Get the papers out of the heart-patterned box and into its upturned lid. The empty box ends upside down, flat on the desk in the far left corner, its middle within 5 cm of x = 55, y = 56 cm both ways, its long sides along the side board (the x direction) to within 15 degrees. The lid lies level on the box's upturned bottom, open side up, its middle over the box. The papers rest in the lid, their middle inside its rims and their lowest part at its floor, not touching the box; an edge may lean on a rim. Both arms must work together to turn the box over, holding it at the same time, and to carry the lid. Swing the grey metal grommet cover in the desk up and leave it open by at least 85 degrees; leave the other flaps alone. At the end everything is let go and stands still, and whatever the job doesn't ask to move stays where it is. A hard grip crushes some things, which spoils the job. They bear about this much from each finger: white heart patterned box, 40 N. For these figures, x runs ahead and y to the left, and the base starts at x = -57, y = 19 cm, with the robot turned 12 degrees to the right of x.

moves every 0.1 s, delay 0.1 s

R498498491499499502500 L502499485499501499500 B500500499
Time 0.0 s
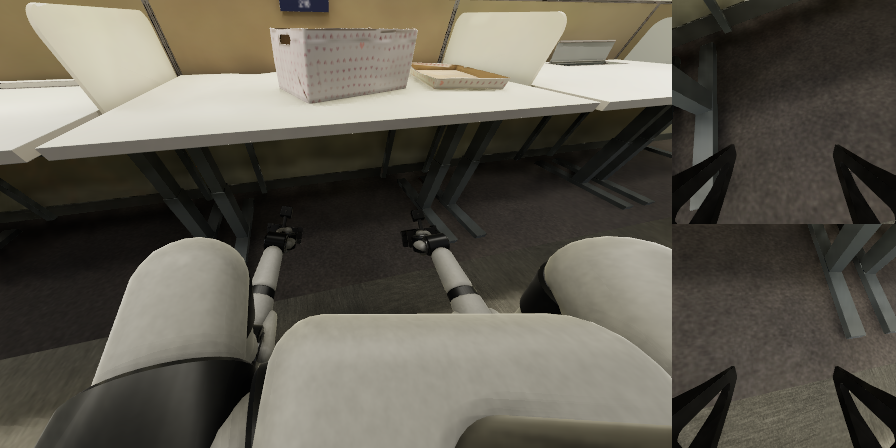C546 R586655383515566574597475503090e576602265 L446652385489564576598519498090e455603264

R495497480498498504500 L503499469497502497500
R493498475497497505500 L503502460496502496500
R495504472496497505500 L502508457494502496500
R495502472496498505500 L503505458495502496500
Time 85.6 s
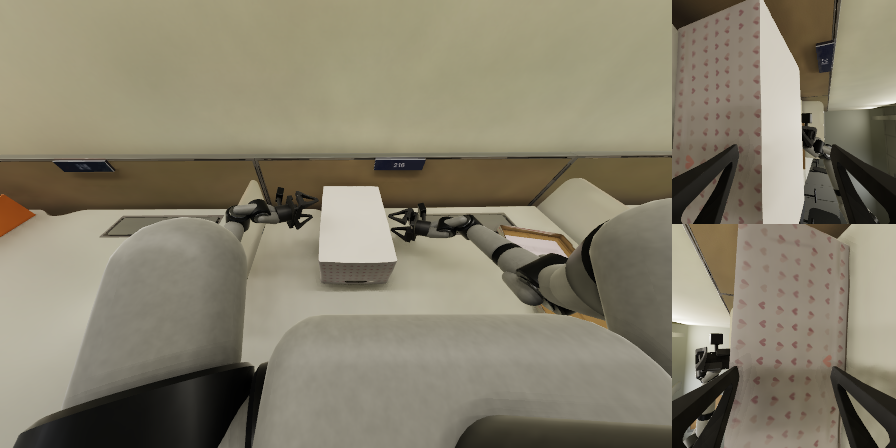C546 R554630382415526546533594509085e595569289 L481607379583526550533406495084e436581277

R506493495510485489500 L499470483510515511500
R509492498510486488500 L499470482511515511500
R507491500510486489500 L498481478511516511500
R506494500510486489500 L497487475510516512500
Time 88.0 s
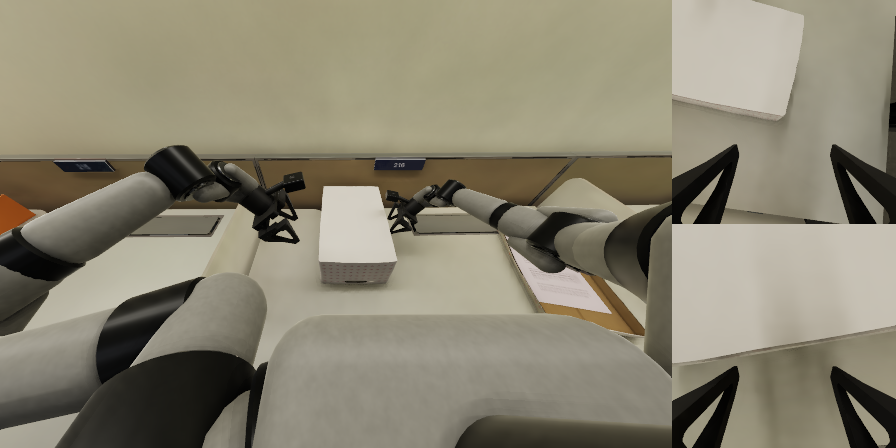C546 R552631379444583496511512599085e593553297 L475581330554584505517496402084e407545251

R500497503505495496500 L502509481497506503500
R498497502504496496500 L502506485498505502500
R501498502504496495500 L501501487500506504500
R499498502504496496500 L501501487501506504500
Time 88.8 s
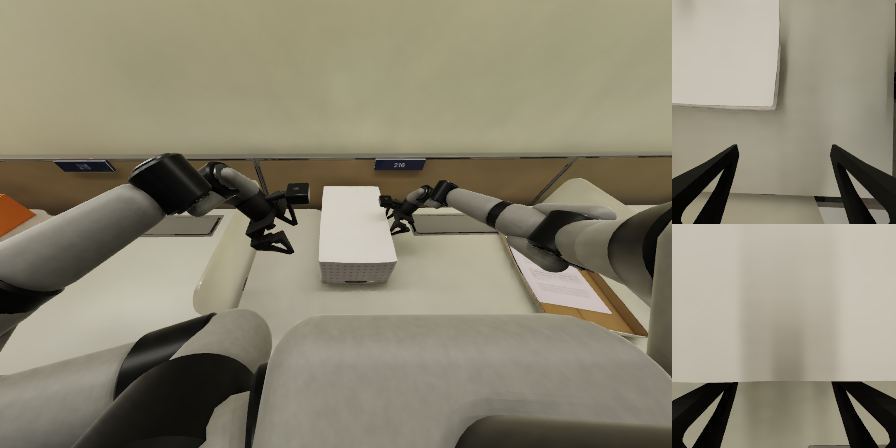C546 R550632379453588498499502600085e593552297 L475581322546589504504502400084e409547245

R502497503 L501503493498503501500
R502497502 L501503495
R502497502 L502502496
R502497502 L502502496
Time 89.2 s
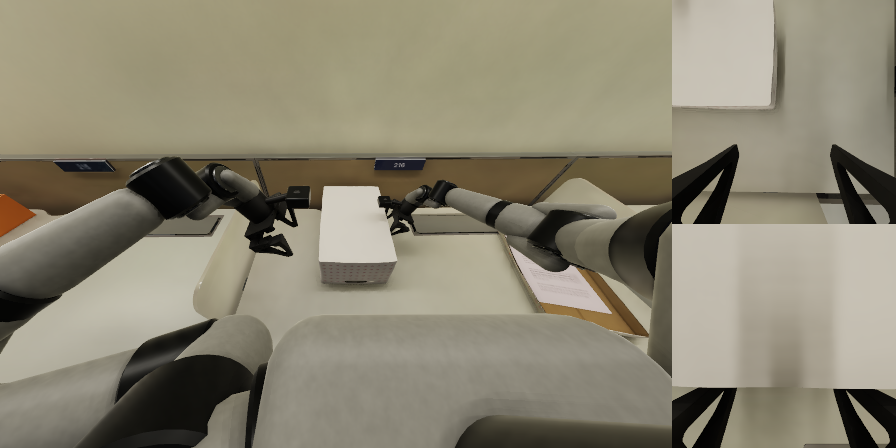C546 R550632379454589499498500600085e593552297 L475581321545589502502502400084e409547243

R502497502 L501502496
R502498501 L501501496
hold
hold
hold
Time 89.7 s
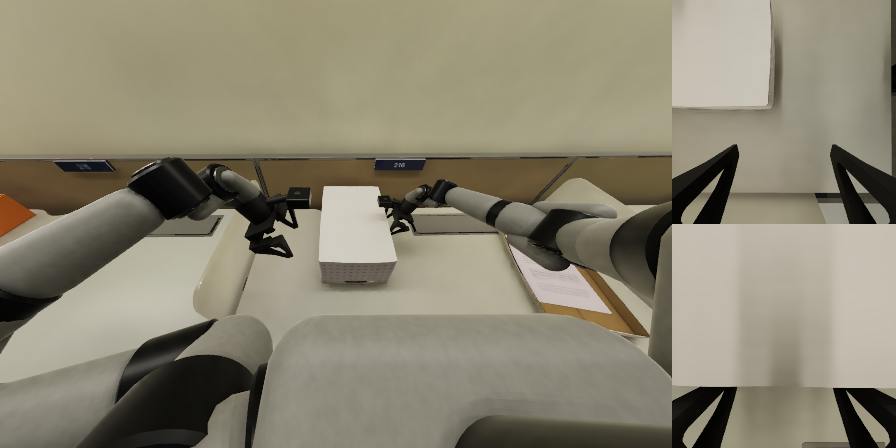C546 R550632379454589499498500600085e592552298 L475582320545589501502500400084e409547244

hold
R494501501
R488503500
R483503500
R480502500
R476500501
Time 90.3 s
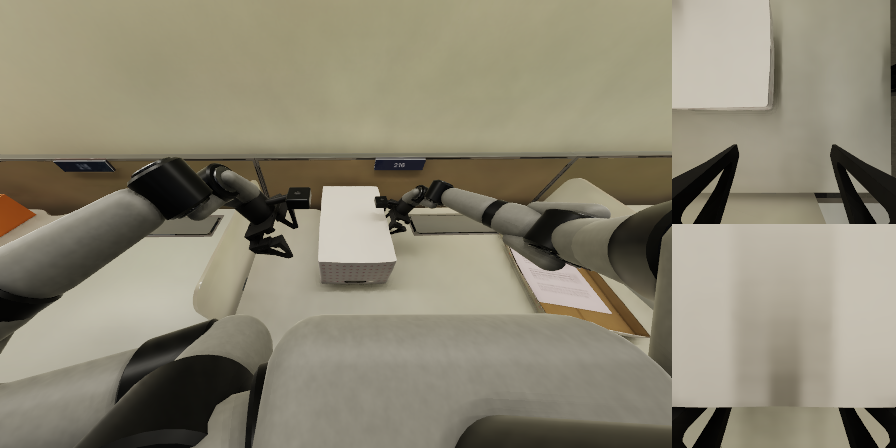C546 R546633380455589500498499600085e591552299 L475582320545589501502500400084e409547244

R472500502
R465499503
R461499503
R472499502
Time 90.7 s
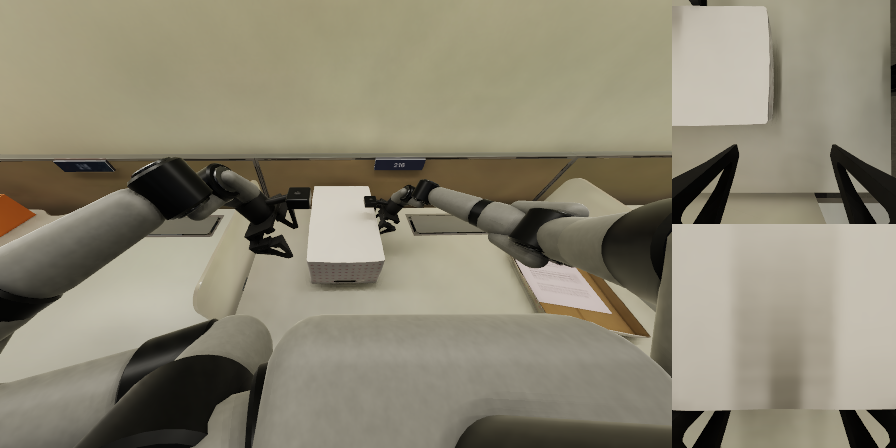C546 R534632381455589499497499600085e586554301 L475582320545589501502500400084e409547244

R474499502
R472501503
R476501503
R468499502
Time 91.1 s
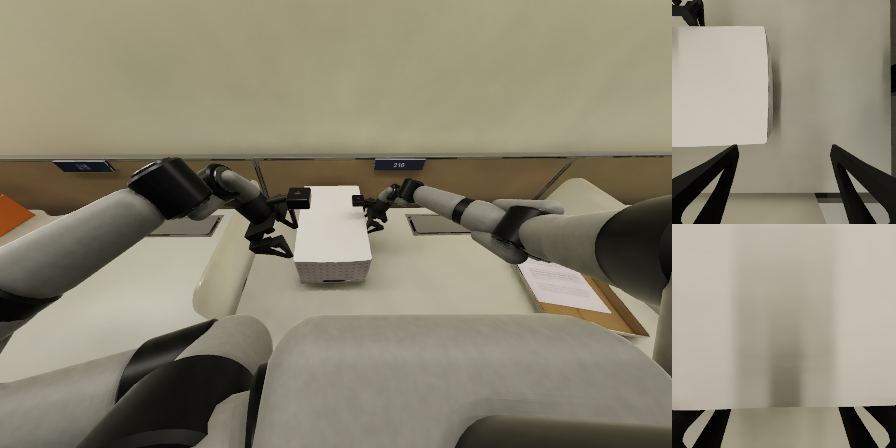C546 R523632381454589499497499600085e580555303 L475582320545589501501500400084e409547244

R468500503
R475500502
R470498502
R469500504
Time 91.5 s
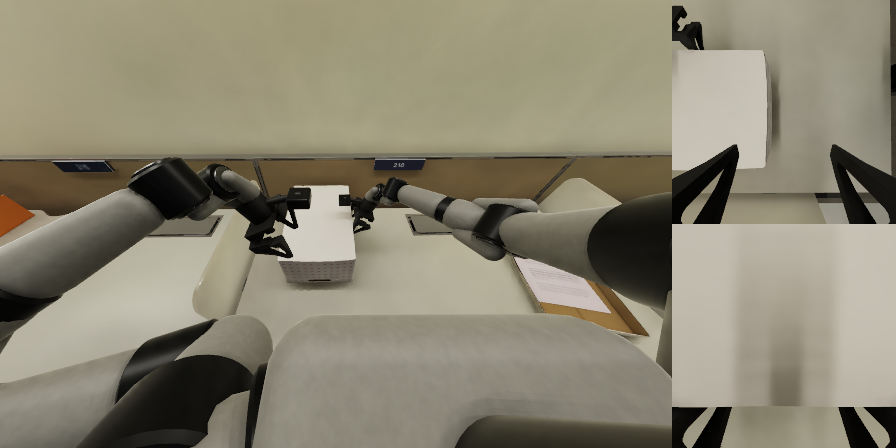C546 R513632382455589499496499600085e572556306 L475582320545589501501500400084e409547244

R474501502
R469497501
R472499503
R474500503
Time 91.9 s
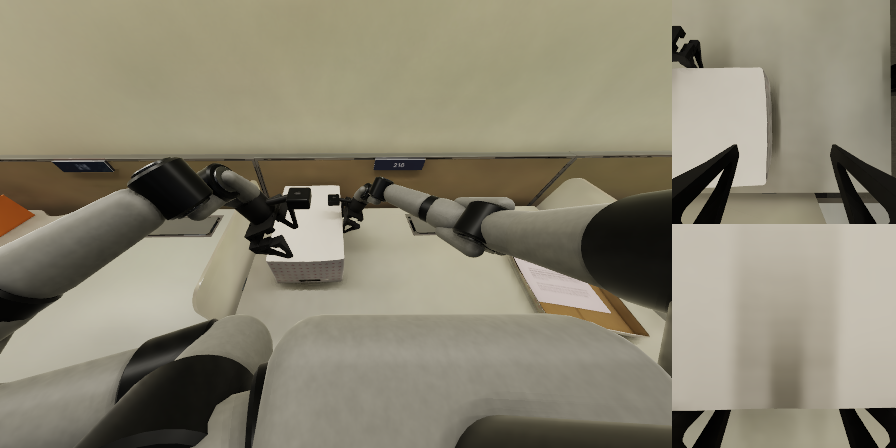C546 R504633384455589499497499600085e565556308 L475582320545589501501500400084e409547244

R475498501
R480498501
R484499501
R485499501
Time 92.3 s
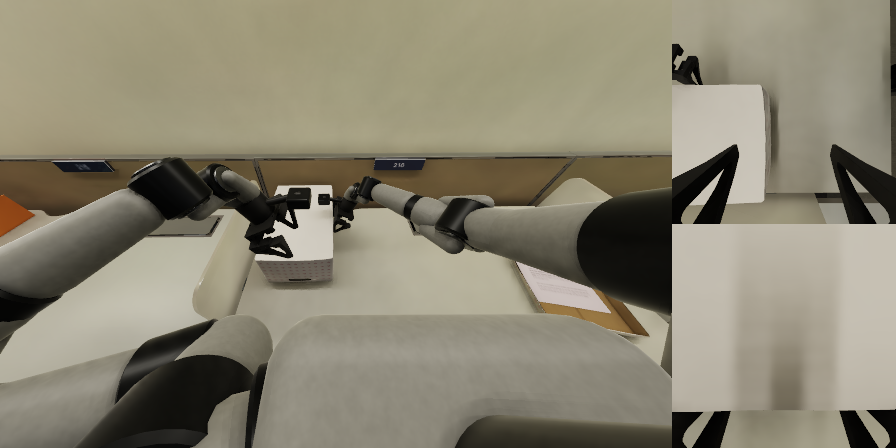C546 R496633384455589499497499600085e557555309 L475582320545589501501500400084e409547244

R489499501
R491500500
R492500500
R490499500
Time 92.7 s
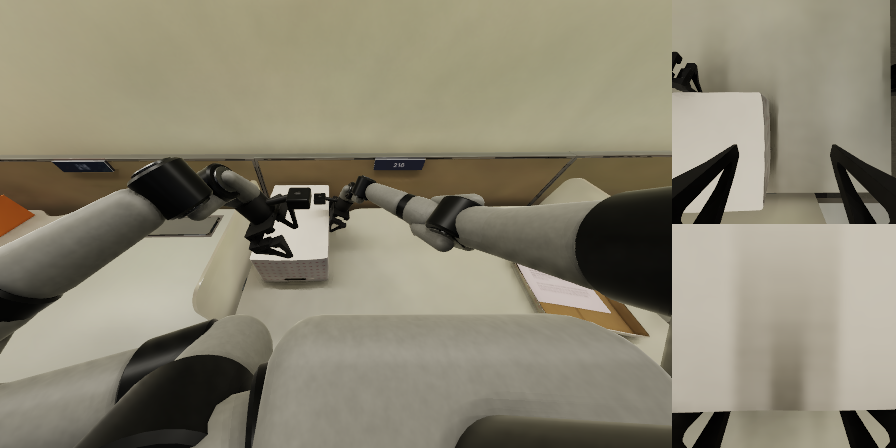C546 R493633385455589500497499600085e553555309 L475582320545589501501500400084e409547244

R489499500
R489499500
R493499499
R495500498
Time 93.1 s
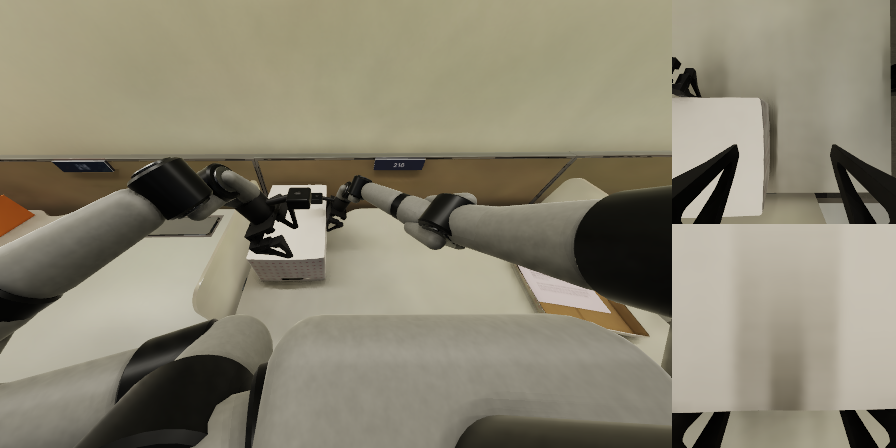C546 R490633385455589500497499600085e550554310 L475582320545589501501500400084e409547244

R498500498
R498500498
R498500498
hold
L500499501e500499501
L498499503500499500500e500499501
L497499506e499499502
L495499510501497499500e499499503
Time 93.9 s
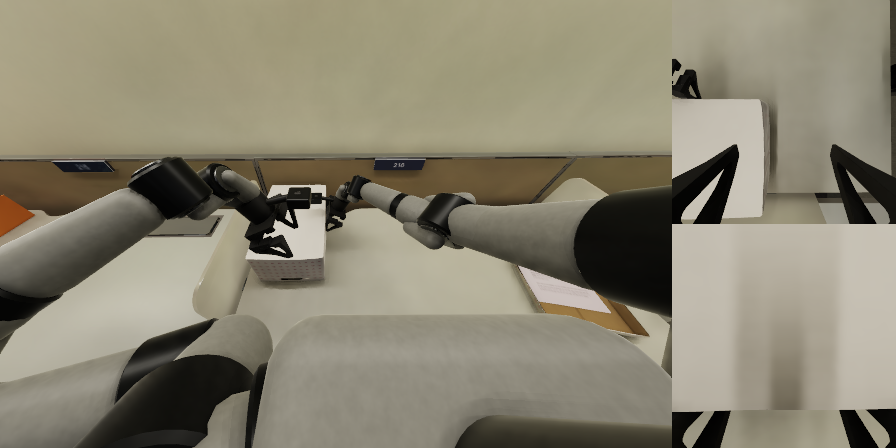C546 R490633385455589500497499600085e550554310 L475582320545589500502500400084e409547244

L493498513502496499500e499499504
L491497517502495499500e499499505
L489496520502494498500e498499506
L489493523503494498500e498499507
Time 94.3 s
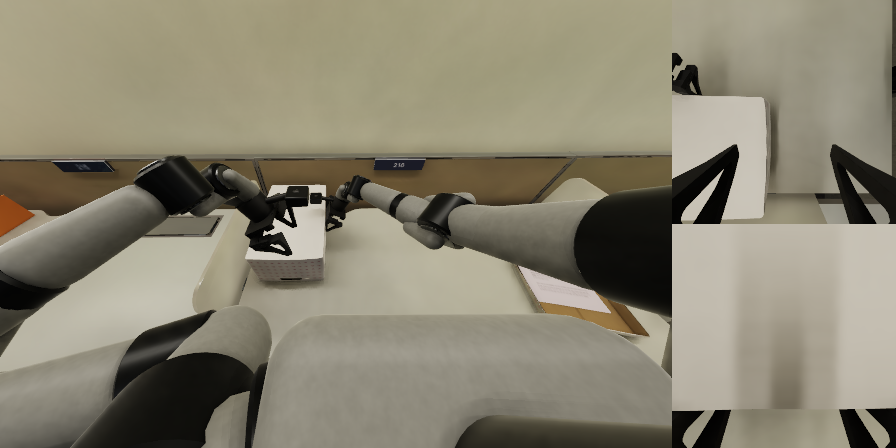C546 R490633385455589500497499600085e550554310 L473583324546589501505498400084e408546246

L489493524503494498500e498499508
L490493524504494498500e498498508
L491492524504494498500e499497508
L492494524503494497500e499497510
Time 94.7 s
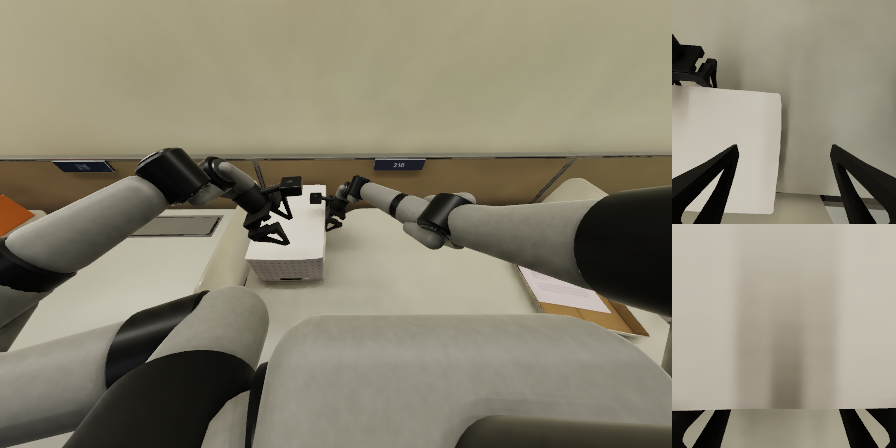C546 R490633385455589500497499600085e550554310 L470582331549587505511499401084e407546250

L495493523503495497500e499497511
L496492523503495498500e500496512
L499492522503496498500e500496513
L502492522503496498500e501495513
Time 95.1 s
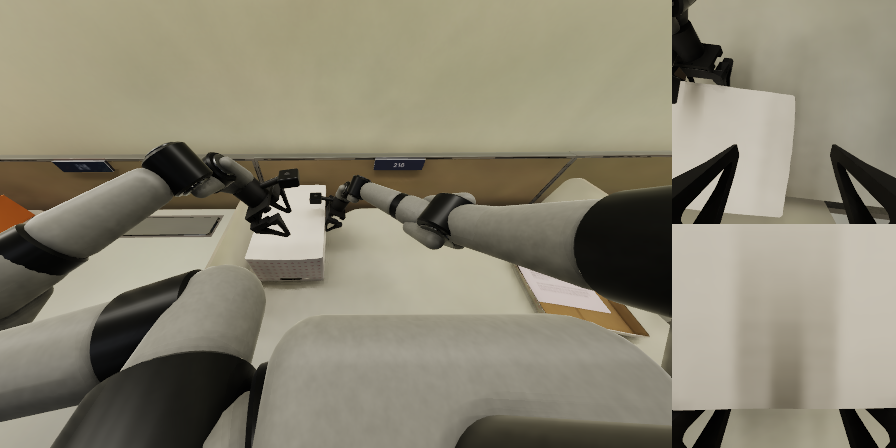C546 R489633385455589500497499600085e550554310 L470582337551586506515499401084e407544254

L504492520503497498500e501494513
L507492517503498499500e502493513
L509493515503499499500e502492513
L512495512503500499500e503492513
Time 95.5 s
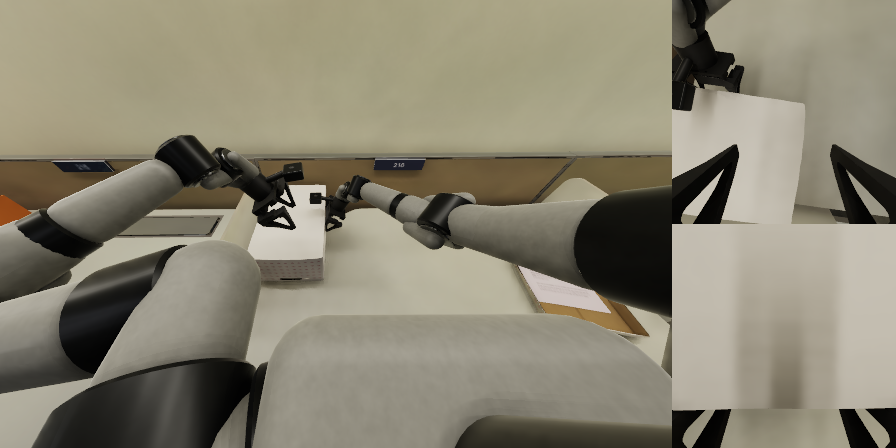C546 R489633385455589500497499600085e550554310 L473582342553585507515498401084e408542259

L513495511503501500500e503491513
L515496508502502501500e504491513
L516496506502502501500e505490513
L515496505503502502500e505489512
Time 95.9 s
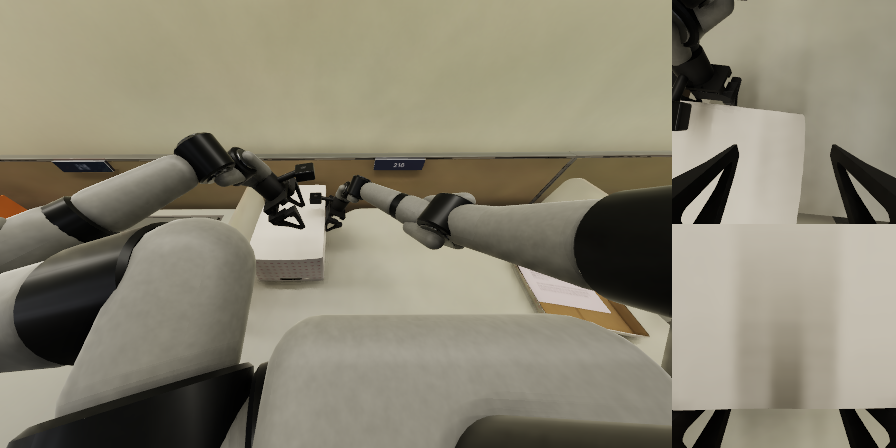C546 R489633385455589500497499600085e550554310 L480582342553585505511498401084e409538264

L515498503502502502500e505489511
L514499501502502503500e505489510
L513500500502503503500e505490509
L512500499502503503500e505490508
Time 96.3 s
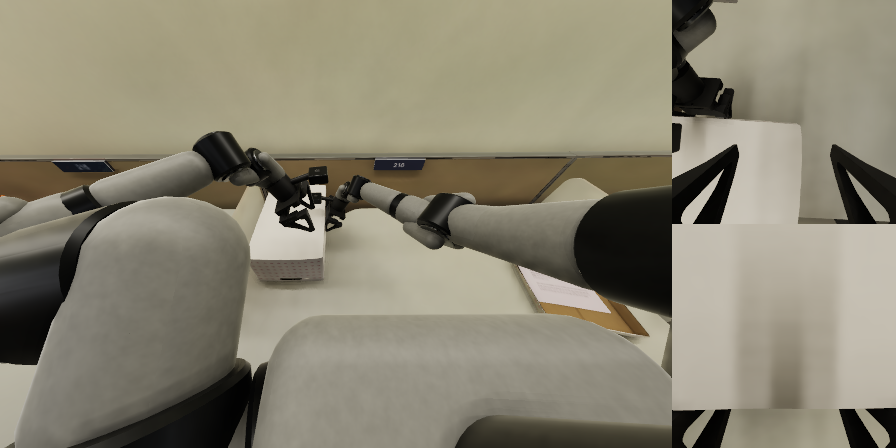C546 R489633385455589500497499600085e550554310 L486584340550587502506498400084e411534268

L511501499502502503500e505491507
L510501499502502503500e504491506
L507501499502502502500e504492505
L505501501502501502500e503494504
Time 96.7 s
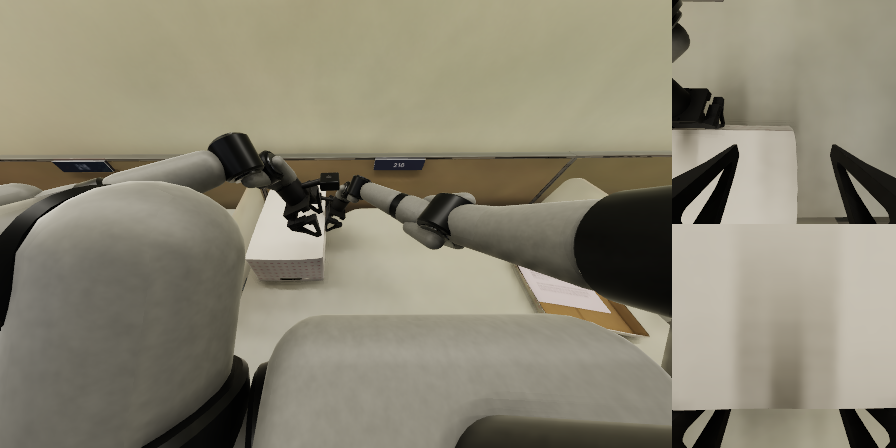C546 R489633385455589500497499600085e550554310 L490585337547588499502498400084e412531270

L503501502e502496503
L502500502502500501500e502498502
L500499503e501499501
L500500503
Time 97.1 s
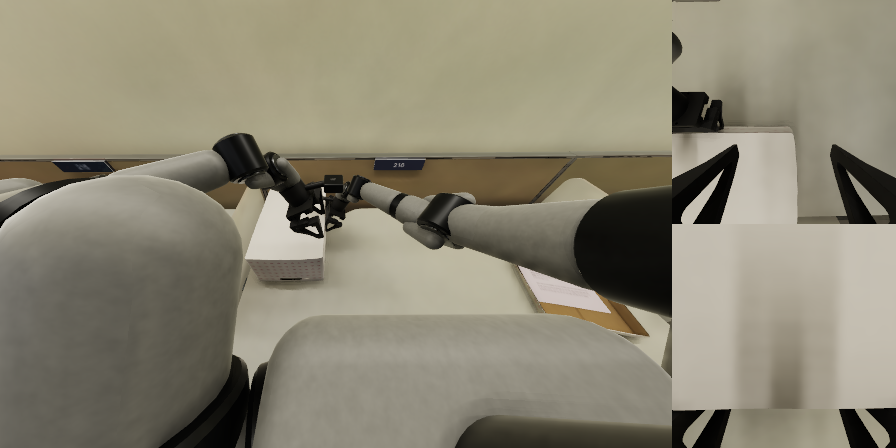C546 R489633385455589500497499600085e550554310 L491585337545589500501500400084e413530270

L500500503
L500500502
hold
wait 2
R515496499500501500460 L509500500500500500460
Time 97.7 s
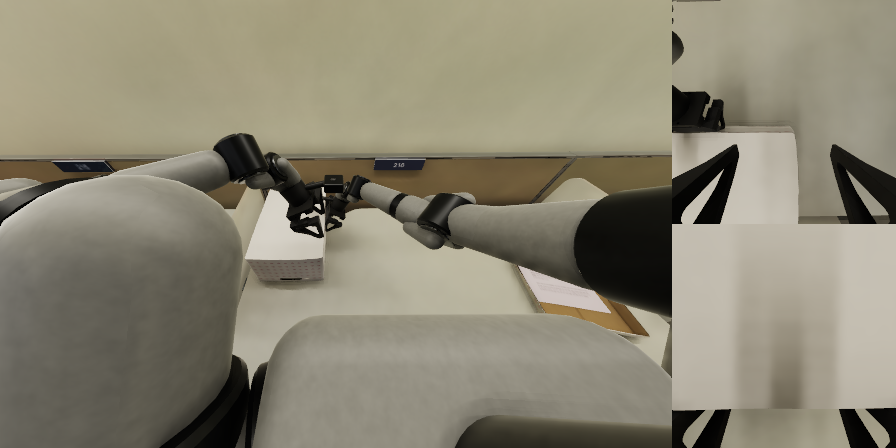C546 R489633385455589500497499600085e552554309 L491586337545589501501500400084e413531271

R529492498500501500460 L519501498500500500460
R544491501501501499469 L526500497500501499469
R539495505501502497490 L518498498500501499490e507496510
R535497498 L515498498e506490508
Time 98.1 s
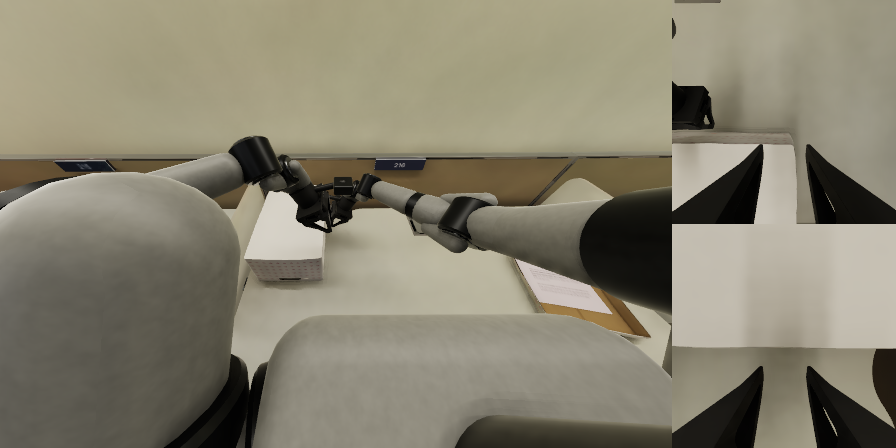C546 R500630384455589500499500600040e563554308 L498587336545589500500500400039e415533275

R532495489 L512497502
R539492489 L515498501
R537497497 L511501498
R535498494 L511501498e506494507
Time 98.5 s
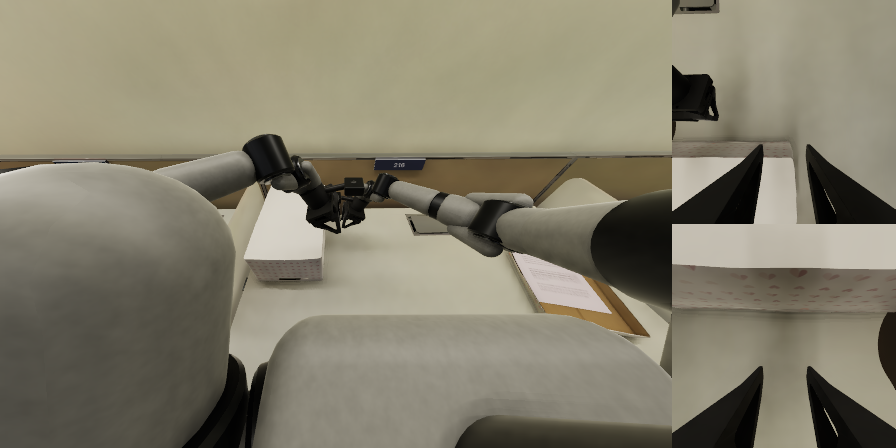C546 R511628380455589499498500600040e575553305 L503587336546589500500500400039e418532278

R532495489 L513501499e507493509
R537493487 L517499499
R534496494 L513498500
R532496492 L513501497
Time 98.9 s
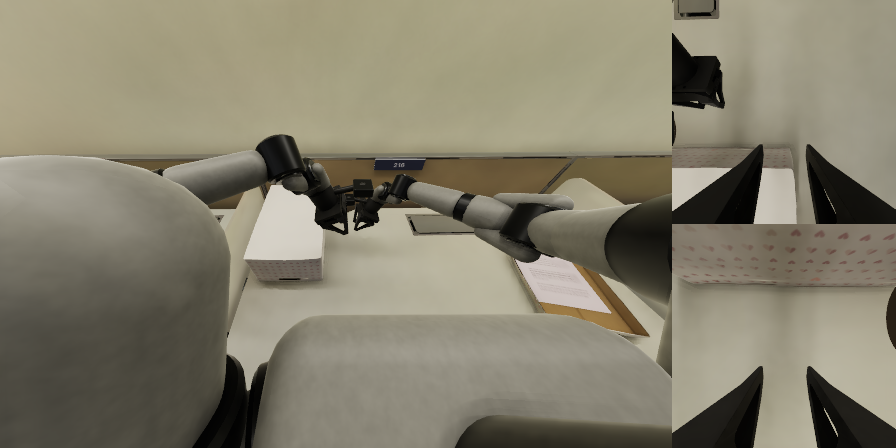C546 R522627375455589499499501600040e586551301 L508587336545589501500501400039e420532282

R531494489501501500500 L514502498e509497510
R537493487 L519502498e511497512
R532496493 L513499500
R530496491 L514499499
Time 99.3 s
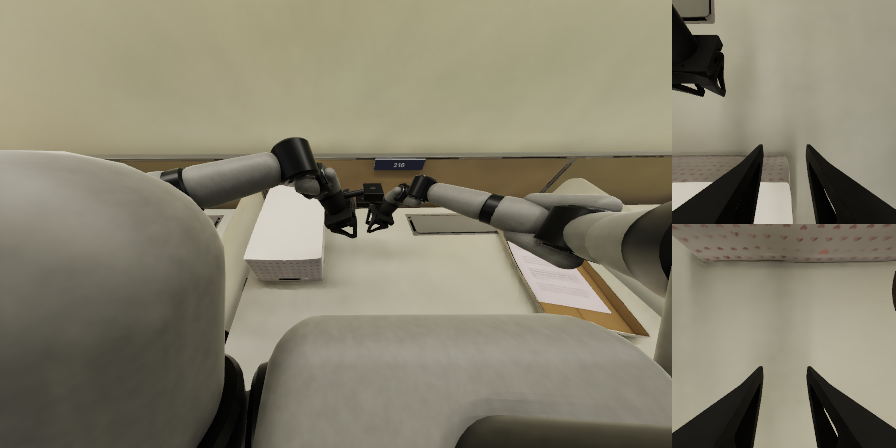C546 R534625370455589500501501600040e595548296 L514588335545589501500501400039e423533285

R529493488e523493483 L515502498
R536493486e526490479 L519503496
R531498490 L514501497e508497508
R530500487 L513502497499501500500e509496508
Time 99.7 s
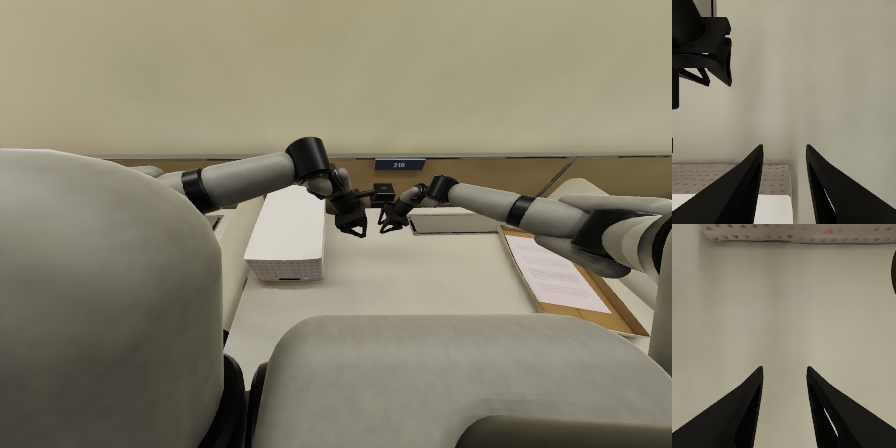C546 R545622367456590501501499600040e603544290 L519590334545589500501500400039e427535289

R528496484 L515500499
R535495482 L520500498
R531499488 L514501498
R528499486 L513502498
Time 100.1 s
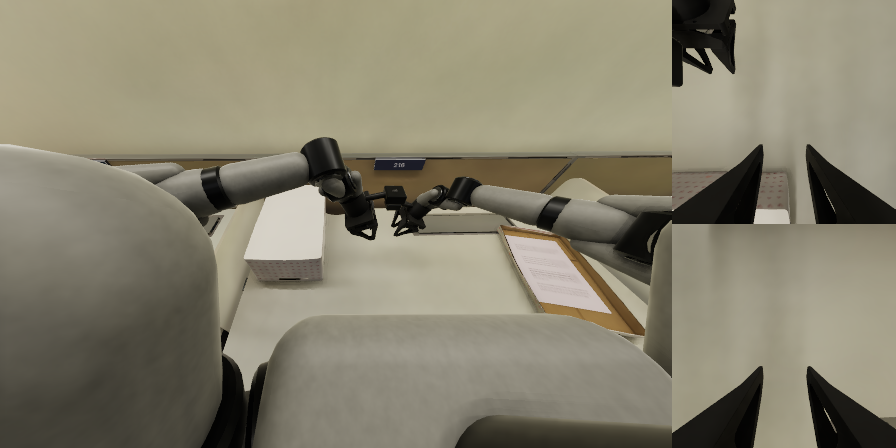C546 R555621363456590501501499600040e609540284 L525590333545589500499501400039e431536293

R528497483 L514503498
R536495481 L519504496e513504510
R530498487 L513503497e509500506
R526498486499501500500 L512501497
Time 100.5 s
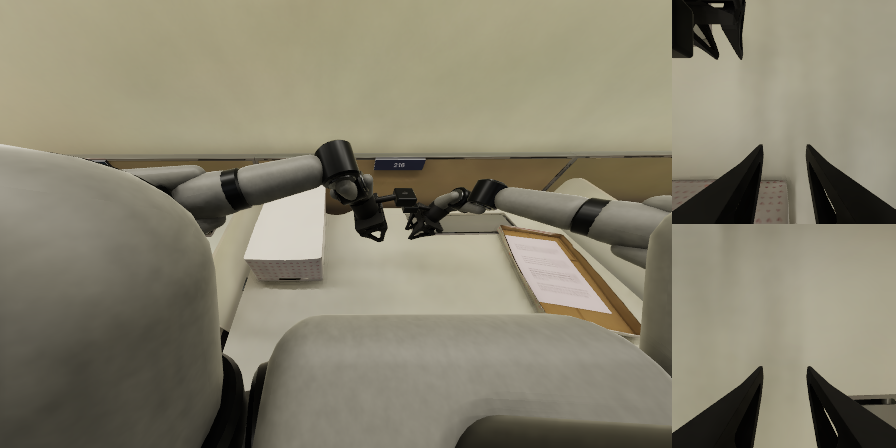C546 R566619358456590502501499600040e613535279 L531592332545589500500500400039e435538296

R527496484 L515501499
R537495482 L519502497
R530498487 L514502496
R527498486 L515504495499501499500
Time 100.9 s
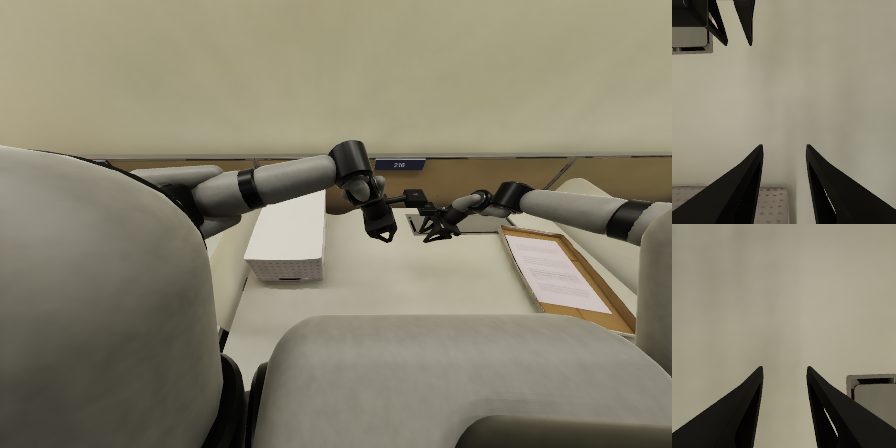C546 R576617353455589501501499600040e616531273 L536592332545589501500502400039e440540299

R529496484 L517505497
R539495482 L522506496
R530497487 L516503496
R529498487 L519505495
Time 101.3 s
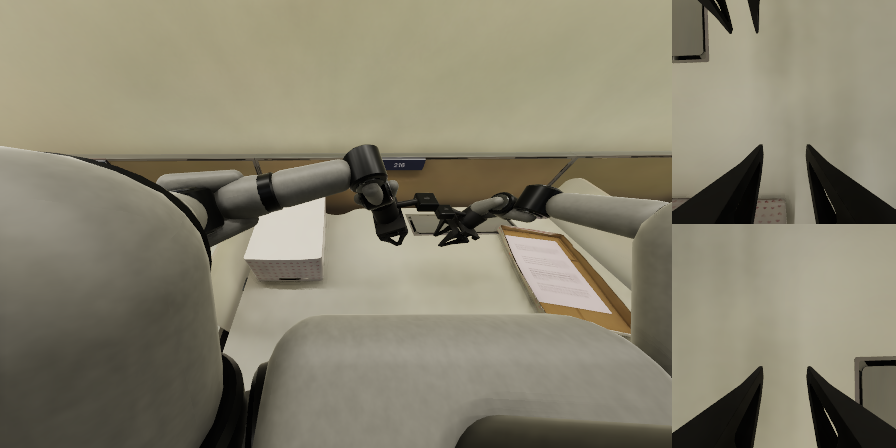C546 R586616348455589501501500600040e618527268 L543593331545589501499501400039e446544302

R531496485 L524507496
R540495482 L532509493e529508510
R532496487 L523504495499501499500e520501507
R529496487500502499500 L522504495
